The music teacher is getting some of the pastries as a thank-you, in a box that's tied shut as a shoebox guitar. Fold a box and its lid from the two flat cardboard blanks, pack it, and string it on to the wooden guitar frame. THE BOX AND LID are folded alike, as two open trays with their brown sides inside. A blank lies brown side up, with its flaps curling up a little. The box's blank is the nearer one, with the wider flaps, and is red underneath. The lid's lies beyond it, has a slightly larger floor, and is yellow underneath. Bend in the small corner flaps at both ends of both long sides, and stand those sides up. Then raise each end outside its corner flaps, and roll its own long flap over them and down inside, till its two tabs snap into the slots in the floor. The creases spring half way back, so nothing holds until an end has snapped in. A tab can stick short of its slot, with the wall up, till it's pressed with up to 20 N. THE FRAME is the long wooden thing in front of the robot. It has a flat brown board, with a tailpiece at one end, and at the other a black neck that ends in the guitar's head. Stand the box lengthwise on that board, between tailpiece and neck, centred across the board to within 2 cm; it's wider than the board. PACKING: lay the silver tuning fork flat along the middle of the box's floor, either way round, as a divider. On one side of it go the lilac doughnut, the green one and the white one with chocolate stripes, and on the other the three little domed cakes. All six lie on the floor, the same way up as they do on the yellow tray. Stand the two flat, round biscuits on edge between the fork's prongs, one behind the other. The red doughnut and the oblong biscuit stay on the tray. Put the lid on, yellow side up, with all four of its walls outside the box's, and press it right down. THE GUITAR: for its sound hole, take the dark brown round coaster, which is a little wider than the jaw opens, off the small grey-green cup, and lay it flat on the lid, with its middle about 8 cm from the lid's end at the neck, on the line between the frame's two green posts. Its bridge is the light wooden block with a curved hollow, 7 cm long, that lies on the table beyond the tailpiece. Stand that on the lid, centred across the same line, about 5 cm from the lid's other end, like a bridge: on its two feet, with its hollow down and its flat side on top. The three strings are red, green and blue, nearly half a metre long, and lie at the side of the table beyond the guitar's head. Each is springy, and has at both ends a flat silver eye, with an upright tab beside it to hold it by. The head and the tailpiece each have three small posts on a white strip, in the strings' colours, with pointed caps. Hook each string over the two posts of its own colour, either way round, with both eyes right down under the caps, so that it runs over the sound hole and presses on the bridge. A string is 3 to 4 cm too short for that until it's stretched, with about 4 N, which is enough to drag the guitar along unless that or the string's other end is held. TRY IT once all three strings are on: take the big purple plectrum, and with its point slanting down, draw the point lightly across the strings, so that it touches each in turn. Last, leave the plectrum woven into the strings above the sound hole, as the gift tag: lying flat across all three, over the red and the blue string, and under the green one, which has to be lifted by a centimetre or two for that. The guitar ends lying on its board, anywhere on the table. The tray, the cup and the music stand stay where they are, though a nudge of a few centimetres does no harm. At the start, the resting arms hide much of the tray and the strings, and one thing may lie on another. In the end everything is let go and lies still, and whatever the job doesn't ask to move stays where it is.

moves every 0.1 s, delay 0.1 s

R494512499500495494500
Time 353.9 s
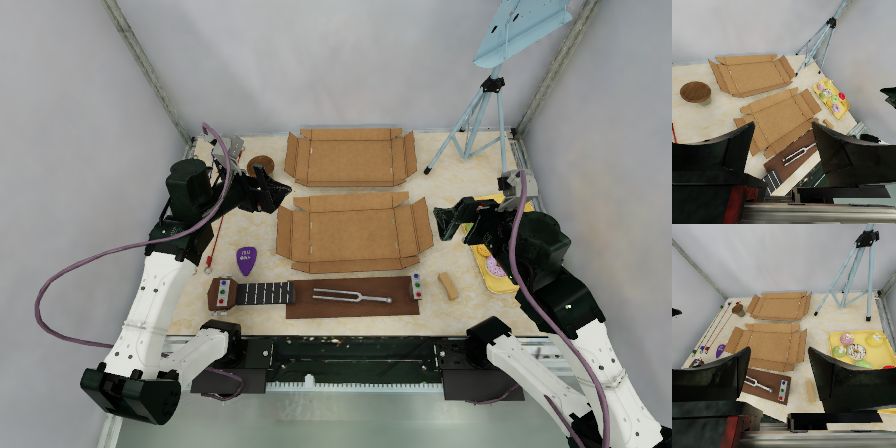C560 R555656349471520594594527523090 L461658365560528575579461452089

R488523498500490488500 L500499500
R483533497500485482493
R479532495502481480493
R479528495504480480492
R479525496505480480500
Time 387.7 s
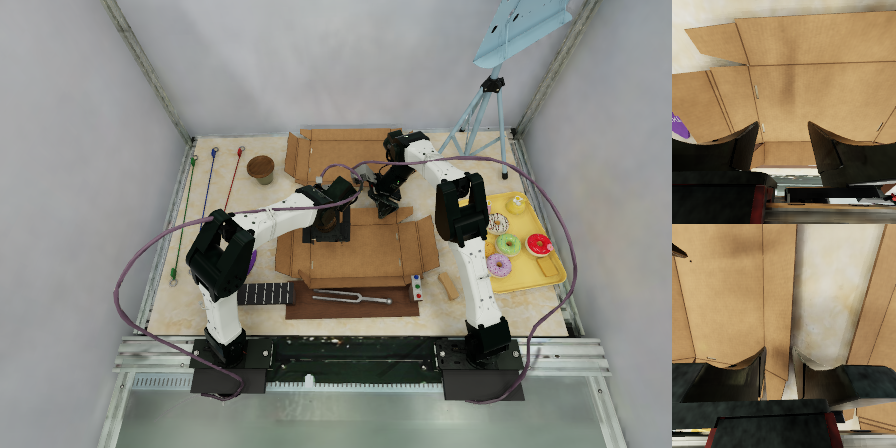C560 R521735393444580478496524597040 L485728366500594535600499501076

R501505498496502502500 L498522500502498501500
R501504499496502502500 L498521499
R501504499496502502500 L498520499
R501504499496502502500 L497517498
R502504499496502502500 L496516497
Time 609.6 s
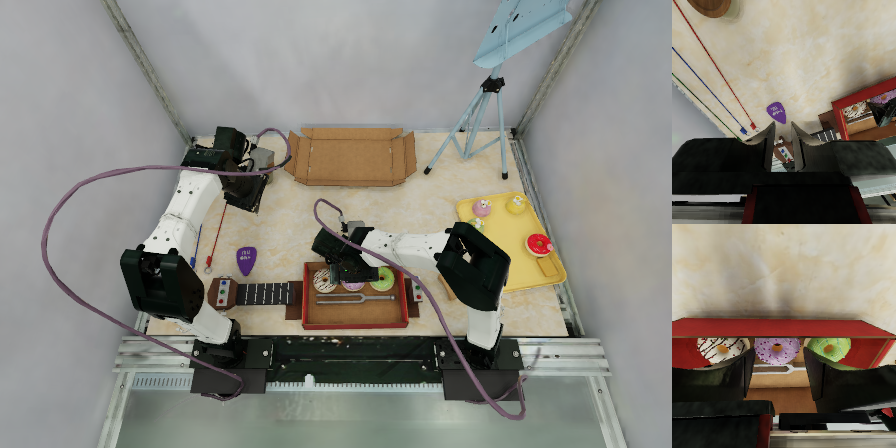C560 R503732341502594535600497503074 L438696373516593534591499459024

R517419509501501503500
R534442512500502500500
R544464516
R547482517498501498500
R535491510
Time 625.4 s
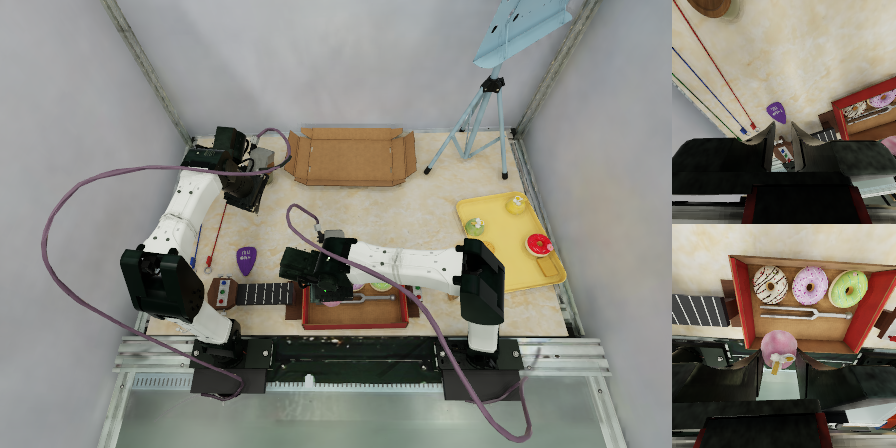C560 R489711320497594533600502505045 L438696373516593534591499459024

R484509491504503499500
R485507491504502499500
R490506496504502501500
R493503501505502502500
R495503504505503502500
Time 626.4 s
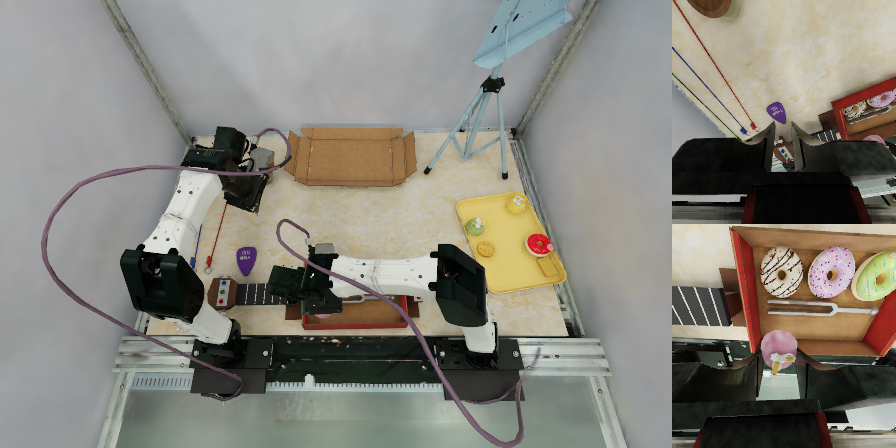C560 R484720316498595532600501504045 L438696373516593534591499459024

R503508502504501499500
R503504502504501499500
R502501502504501499500
R503500502504501498500
R504500502504501498500
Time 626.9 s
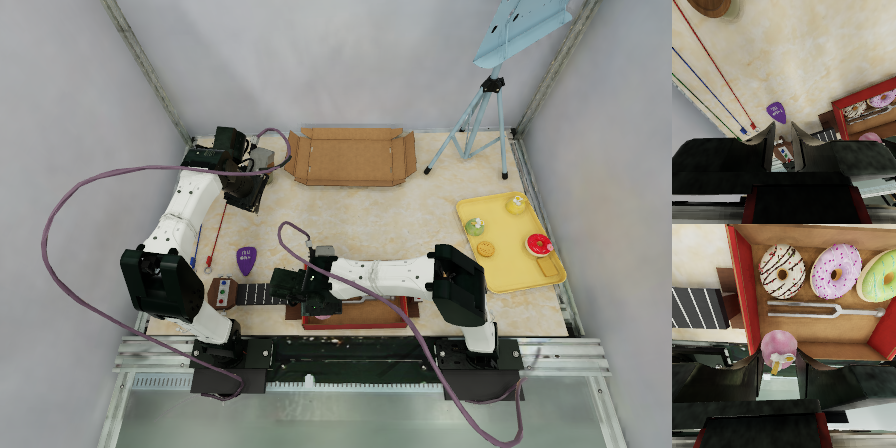C560 R483722316497594533600502504045 L438696373516593534591499459024

R505500502504501498500
R504500502504501498500
R505500502504501498500
R505500502504501498500
R505500502504501498500
R505500502503501498500
R505500502503501498500
R505500501503501498500
R505499501503501498500
R505507500503501498500
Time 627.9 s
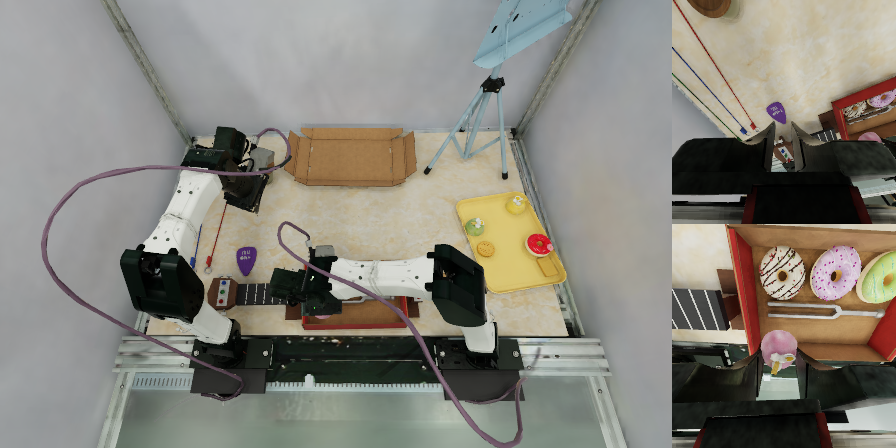C560 R483722316497594533600502504045 L438696373516593534591499459024

R505514499502500498500
R504520499
R502522499
R499522500
R499519500
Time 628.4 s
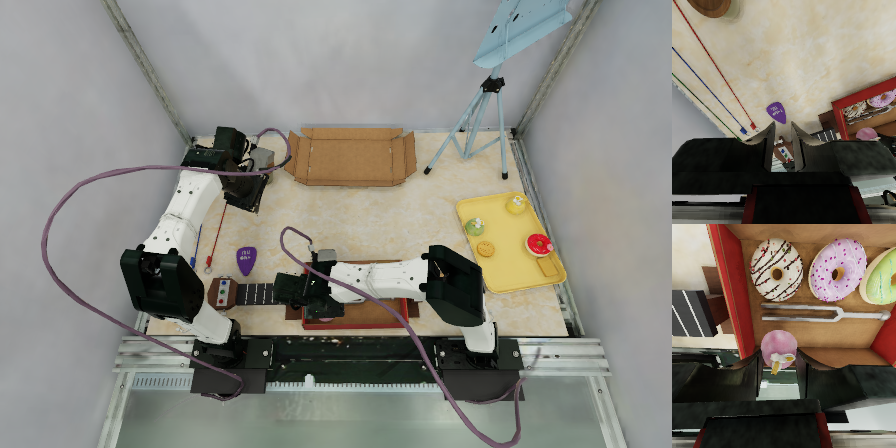C560 R485728316499594534600500504045 L438696373516593534591499459024

R498515500
R498509500
R499507501
R500508500
R501510500
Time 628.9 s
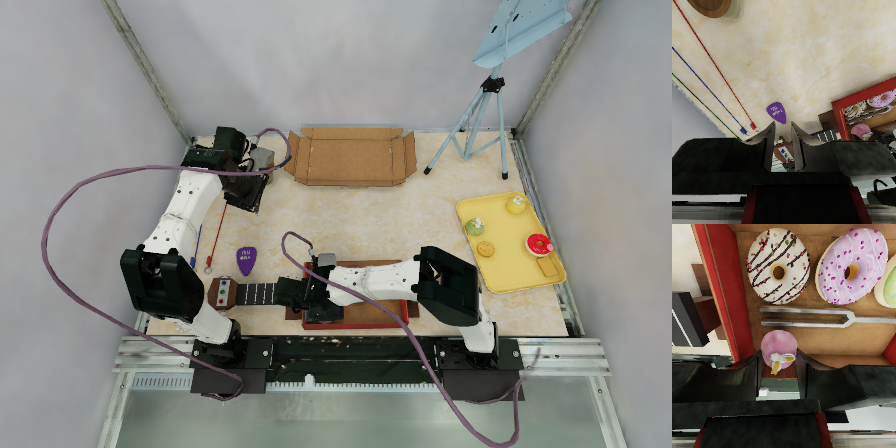C560 R484733316498594534600501503045 L438696373516593534591499459024

R502511500
R502510500
R502507500
R502504500
R502502500
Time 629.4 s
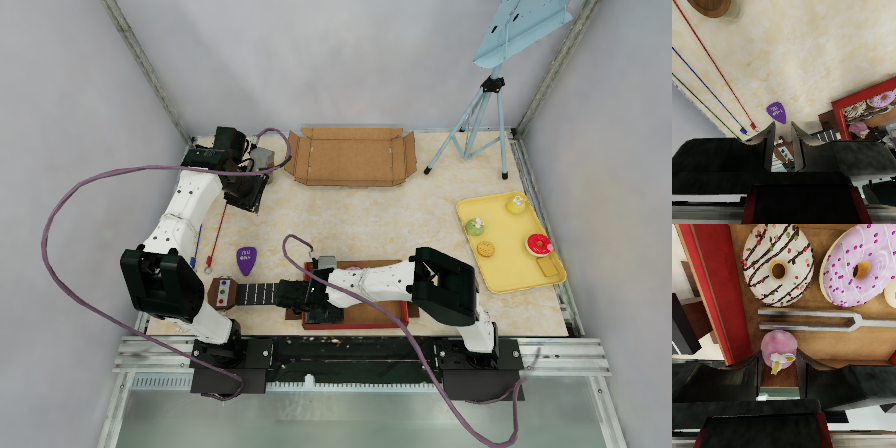C560 R484736316498594534600501503045 L438696373516593534591499459024

R502501500
R503501500
R503501500
R503501500
R503501500
R503501500
R503501500
R503501500
R503500500
R503500500
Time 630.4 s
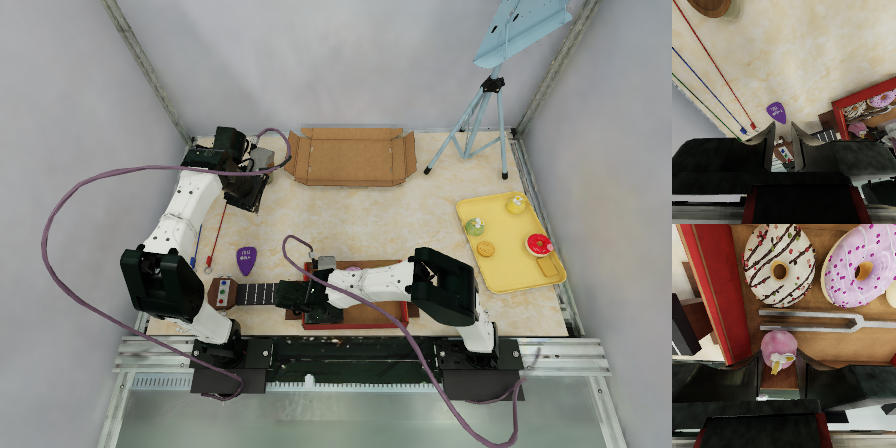C560 R484737316498594535600501504045 L438696373516593534591499459024

R502500500
hold
hold
hold
R501500500501501500517
R501500500501501500517
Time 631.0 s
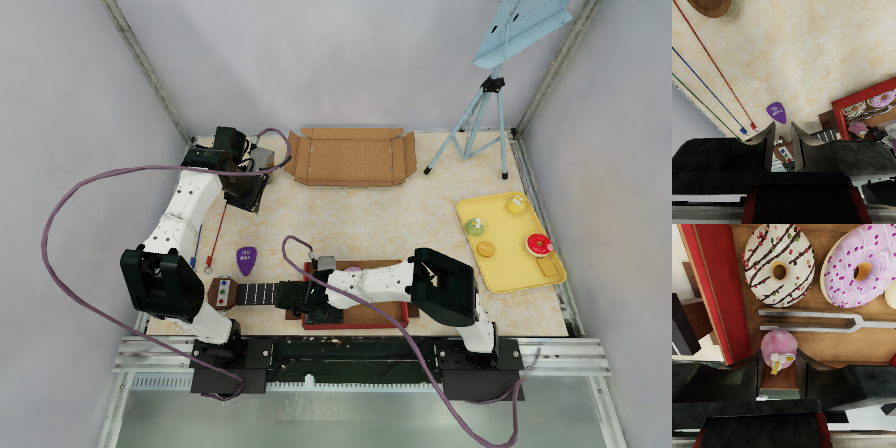C560 R484737316498594535600500504047 L438696373516593534591499459024

R501500500500501500514
hold
hold
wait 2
R501485500
R501471500
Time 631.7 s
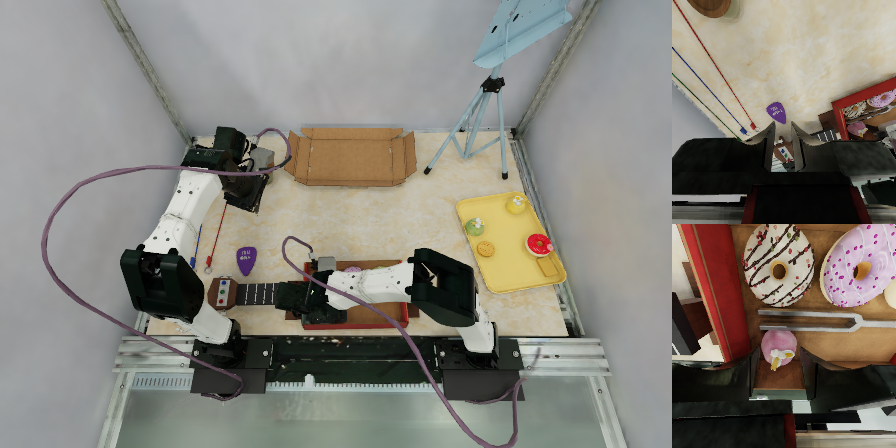C560 R484737316498593536600500504061 L438696373516593534591499459024

R501452500
R496434501
R503422506501500504500
R515417510501500503500
R532437516500501500500
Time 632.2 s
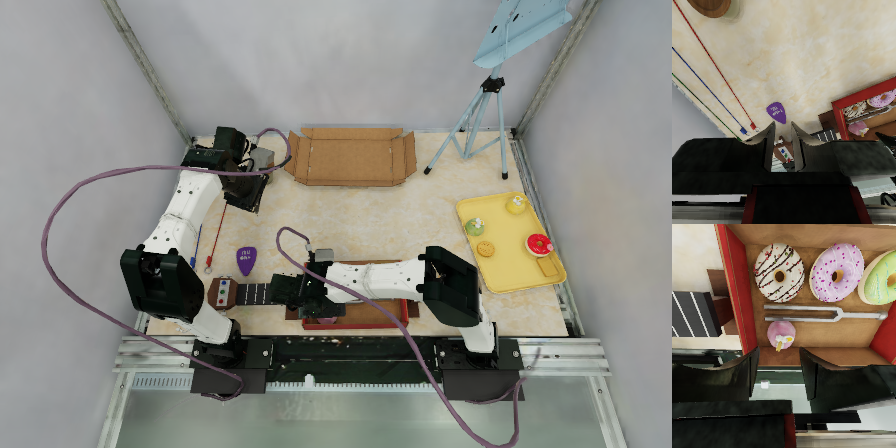C560 R484723316500593536600499503061 L438696373516593534591499459024

R542458523
R548478528500501497500
R539489521500500497500
R535492518499498497500
R533492519500497499500
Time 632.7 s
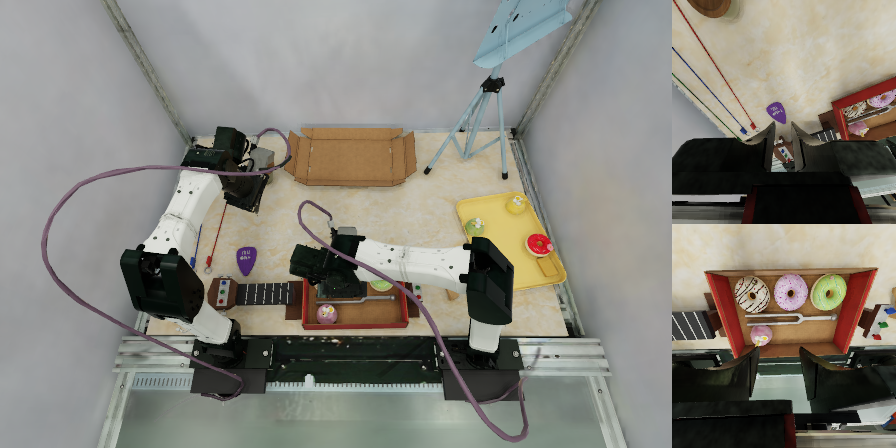C560 R498712324503593535600497498061 L438696373516593534591499459024

R539492523500498499500
R530490520
R527488521
R528491521501497502500
R534493523500497501500
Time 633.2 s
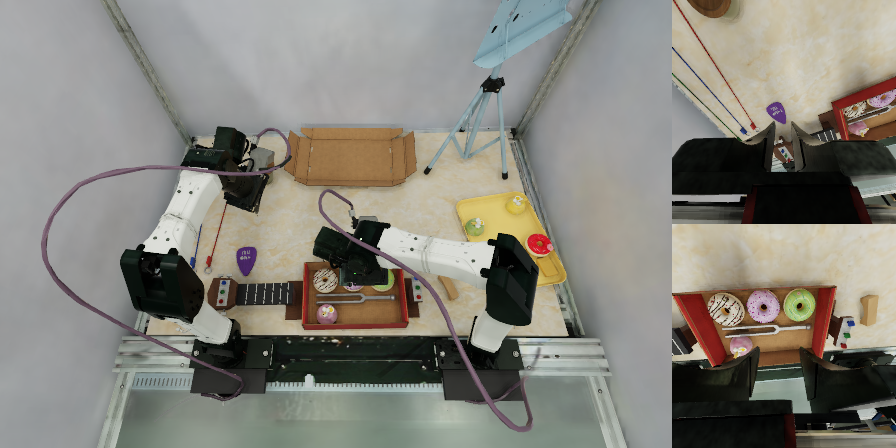C560 R511712331508593535600493497061 L438696373516593534591499459024

R526492520
R526492521500497502505
R527493520500497502505
R533494522500497501500
R526493518500497502500
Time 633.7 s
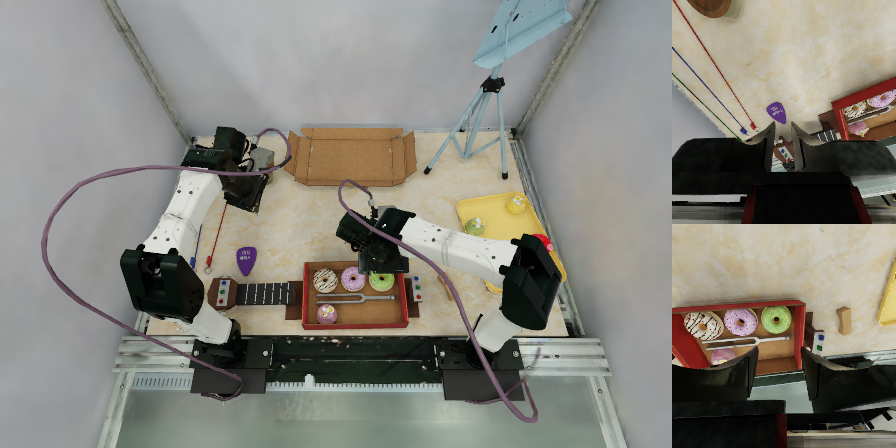C560 R524712339512593534599489495066 L438696373516593534591499459024

R525493518500496502500
R526494519500496502500
R531495522500496502500
R525494519500497503500
R524494519501496503500
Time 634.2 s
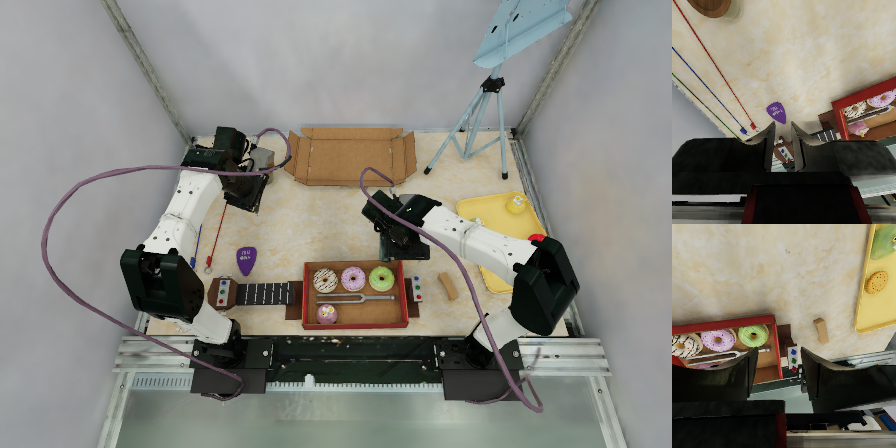C560 R538712347516593533599486492066 L438696373516593534591499459024

R524494520501495503500
R530495523501496503500
R524494519501496503500
R524494520502496503500
R524494521502495503500
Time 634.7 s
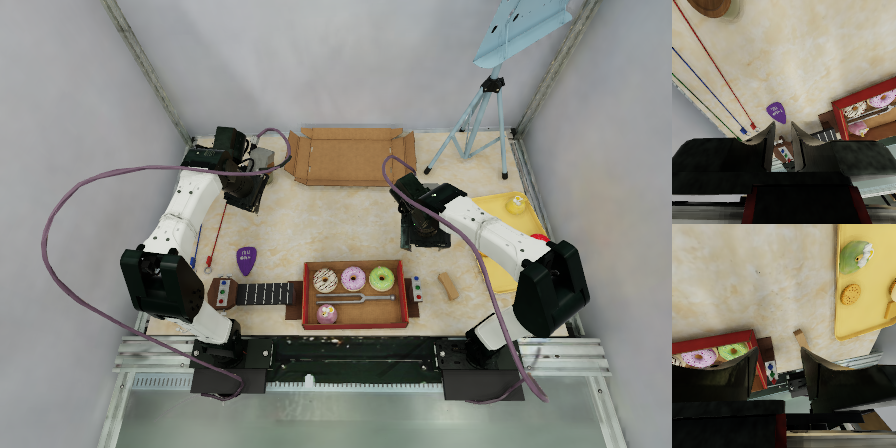C560 R550712353519593532598484489066 L438696373516593534591499459024

R530495525502496503500
R525494521502496503500
R523494522502495502500
R524495524502494502500
R529495528503495502500
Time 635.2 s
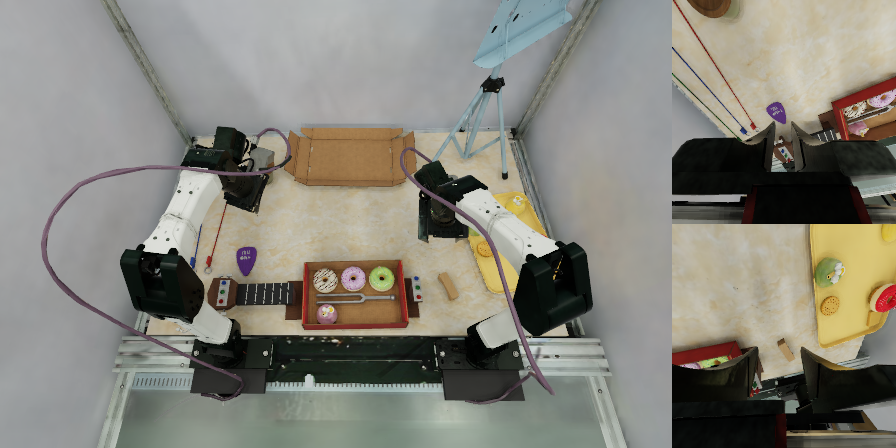C560 R562712360521593531598482489066 L438696373516593534591499459024

R524495526503496502500
R523494529504496502505
R523492532504495502505
R528490538505496502500
R523489534506496503500
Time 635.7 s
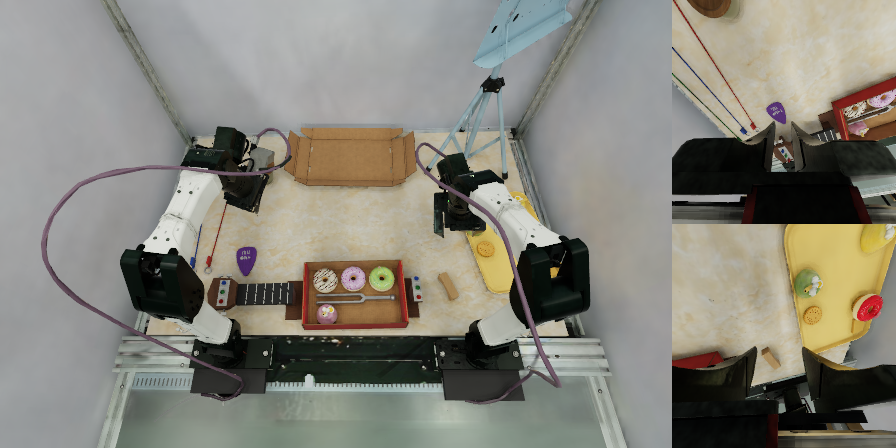C560 R574714365523593528597479489070 L438696373516593534591499459024

R524489534506496502500
R525489534506495502500
R531489539506496502500
R525490534506496502500
R527490534506496501500
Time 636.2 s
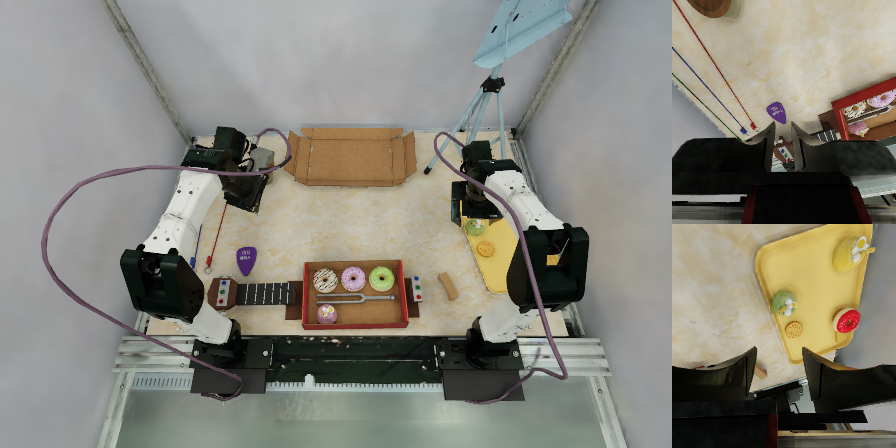C560 R587714373525593527597478487070 L438696373516593534591499459024

R527489535506495501500
R533489540506496501500
R528489534507497501500
R530490533507497500500
R529489533507496500500
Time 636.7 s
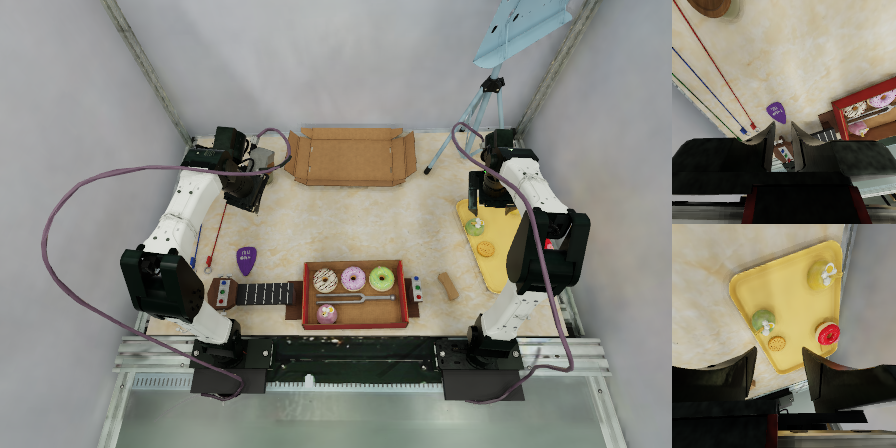C560 R599714380527593526596476485070 L438696373516593534591499459024

R535488539507496500500
R529489534507496500500
R532490532506497500505
R532490532506496500505
R534489536506496500500
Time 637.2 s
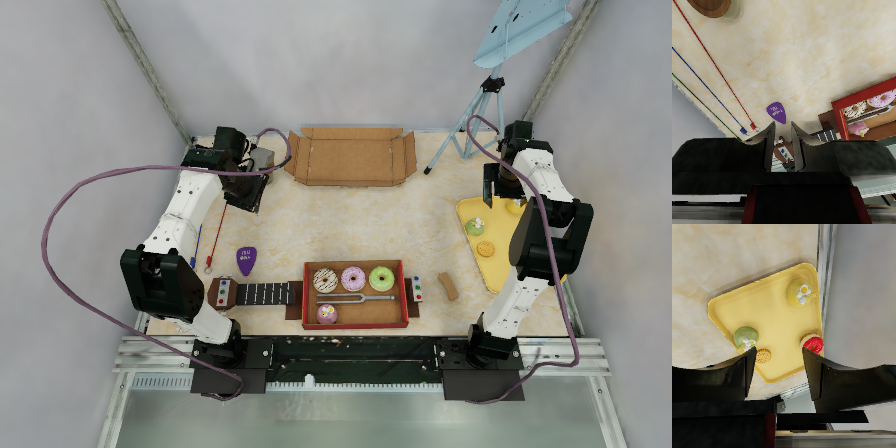C560 R610714388529592526595474484073 L438696373516593534591499459024

R529491530505496500500
R523498522504497500500
R514503517504497500500
R511506516505497500500
R510505518506497500500
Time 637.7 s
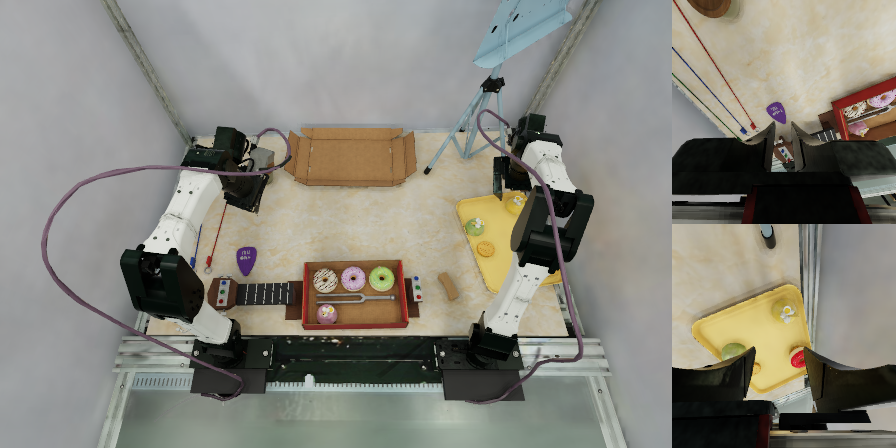C560 R619717394530592525595473484074 L438696373516593534591499459024

R510504518506497499500
R510504515506498499500
R510505514505498500500
R511505512505498500500
R511506511504498500500
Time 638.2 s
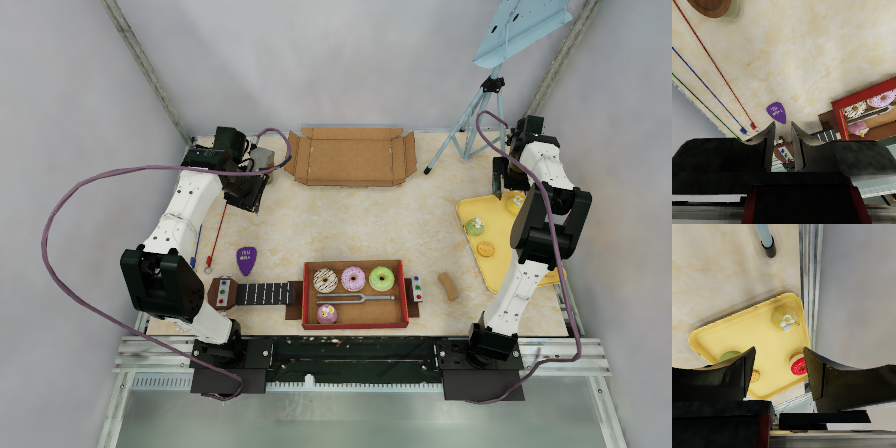C560 R620720397531591527595472484074 L438696373516593534591499459024

R510505511504498500500
R508503510504498500500
R506501509504498500500
R506499509504498500500
R506498508504498500500
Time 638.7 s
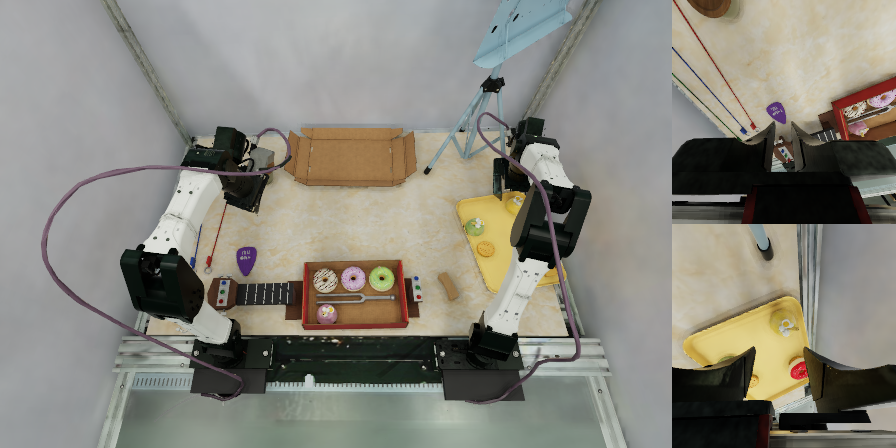C560 R622722398531591527595472484074 L438696373516593534591499459024

R506498507504498500500
R505498508504498500500
R505498507503498500500
R506498507503498500500
R506498507504498500500
R506498507504498500500
R505498507504498500500
R505497507504498500500
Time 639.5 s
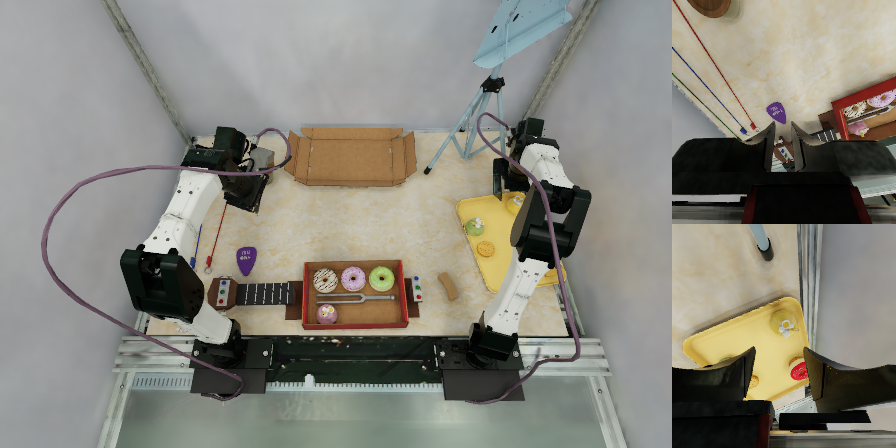C560 R622722398531591527595472484074 L438696373516593534591499459024

R506496508504498500500
R506496508504498500500
R509505510504498500500
R513513512504498500500
R515520512504498500500
R515524510503498500500
R512516509503498500500
R510511510505497500500
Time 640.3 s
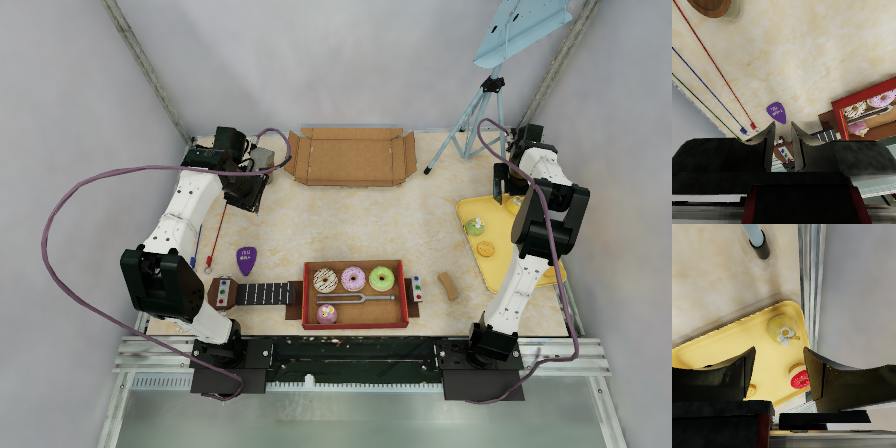C560 R624729398532591526595472483074 L438696373516593534591499459024

R509507511506497500500
R509508510506497500500
R509505510505497500500
R508505510505497501500
R507506510505497501500
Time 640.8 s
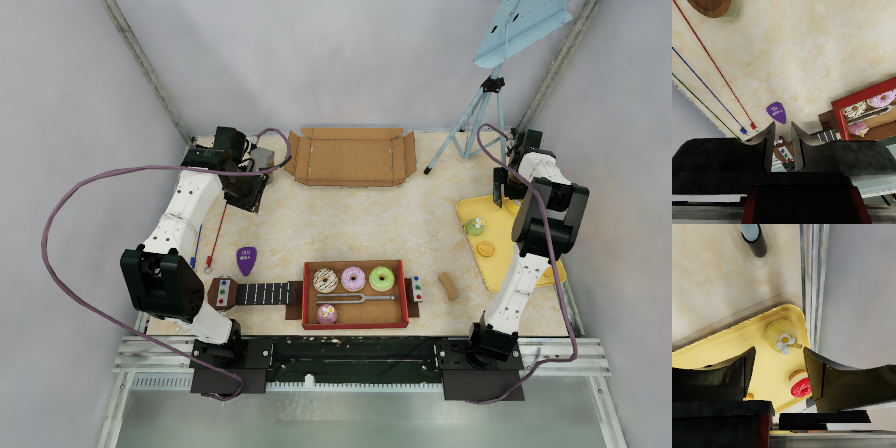C560 R626733398532591527594471484074 L438696373516593534591499459024

R507507509504498501500
R507509508504498501500
R507509508504497501500
R506505508504497501500
R506502509504497501500
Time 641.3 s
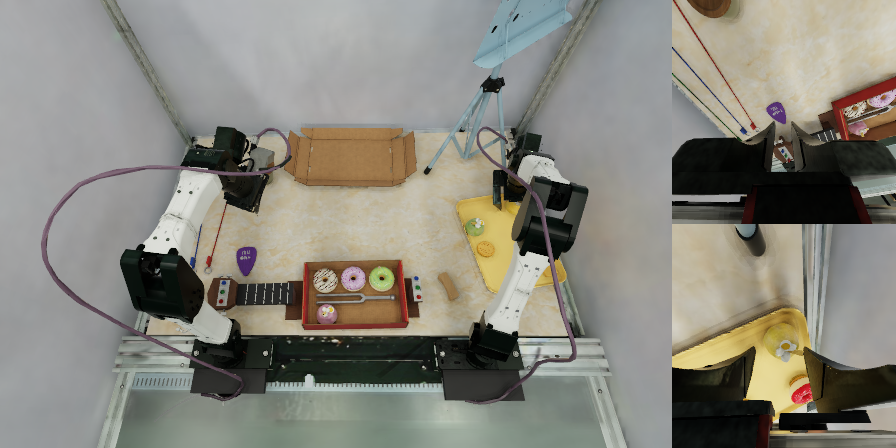C560 R626736398532591527594471484074 L438696373516593534591499459024

R506502508504498501500
R506502508504498501500
R506502508504498501500
R506502508504498501500
R505502508504498501500
R505502507504498501500
R503502505503498501500
